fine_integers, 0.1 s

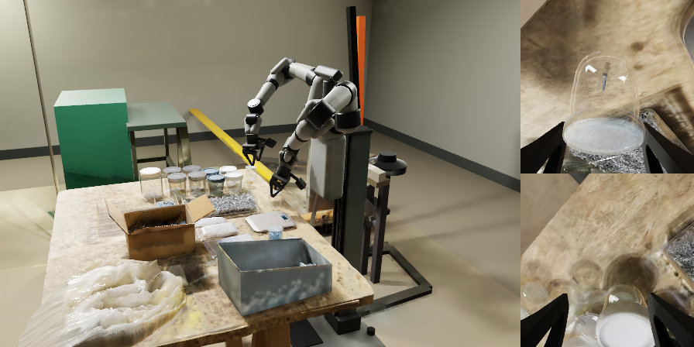R 245 -203 156, -11 3 -99, 71 71 -5, 60. L 222 -13 71, 27 -22 -94, 62 78 0, 54. Camera 917 1698 831, -32 -88 -34, -94 34 0
24470,-20309,15589,-11653,-27980,144,5973,22230,-1340,7130,9249,26427,-1686,5448

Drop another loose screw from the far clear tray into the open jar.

24469,-20308,15586,-11652,-27973,140,5998,21739,-1247,11471,7301,27113,-1382,4461
